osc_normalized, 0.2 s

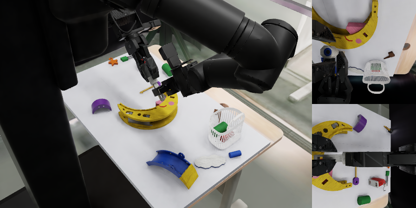R 242 -15 134, -1 71 -71, 100 1 0, 17. L 244 26 165, 2 -71 -71, 0 -71 71, 46. Camera -320 -720 898, 45 58 -68, 79 -61 0

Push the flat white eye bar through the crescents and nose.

[0.000, 0.000, 0.000, 0.000, 0.000, 0.000, 1.00, -0.004, 0.000, 0.003, 0.000, 0.000, 0.000, 0.23]
